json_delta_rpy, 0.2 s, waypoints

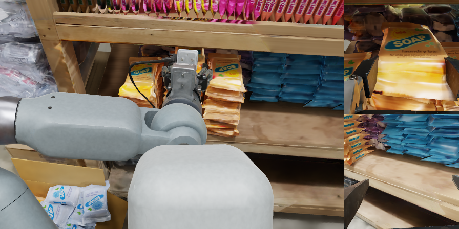R 303 -440 114, 88 40 -26, 41 -91 -2, 101. L 477 -18 249, 94 -11 -31, -12 -99 0, 67. Camera -140 33 800, 64 -1 -77, -2 -100 0

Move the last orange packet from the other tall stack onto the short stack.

{"left": {"position": {"x": 2.1, "y": 28.5, "z": -3.2}, "rotation": {"roll": 0.3, "pitch": 0.1, "yaw": 0.1}, "grip": 0.49}}
